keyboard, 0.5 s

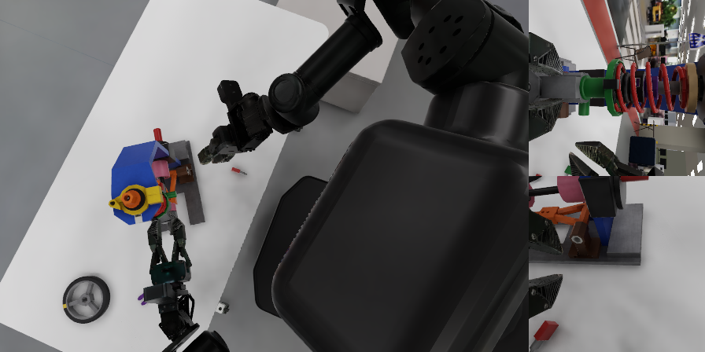R -150 874 195, -52 83 -21, 81 56 20, 25. L -249 826 43, -21 20 96, 98 0 22, 26. Camera 958, 0 98 18, 100 0 0

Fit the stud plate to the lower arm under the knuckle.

R> d40 w46 i5 q10 l5 z2 L> x26
